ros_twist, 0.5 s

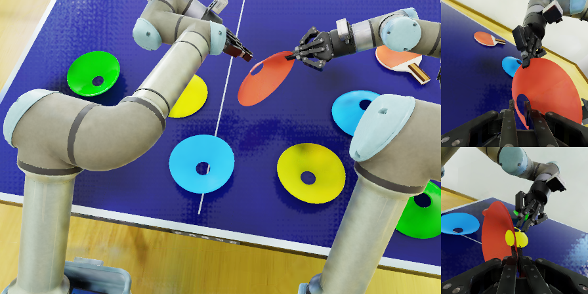R 719 -145 208, 0 93 -37, 96 11 27, 3. L 731 -21 199, -23 -78 -58, -90 -6 43, 18. Camera -3 24 1023, 47 3 -88, 1 -100 -3

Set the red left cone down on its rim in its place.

right_twist: {linear: {x: 0.008, y: -0.028, z: -0.048}, angular: {x: -0.09, y: 0.63, z: -0.22}}
right_gripper: {position: 0.000}
left_twist: {linear: {x: 0.004, y: 0.020, z: 0.020}, angular: {x: 0.00, y: 0.00, z: -0.01}}
left_gripper: {position: 0.018}
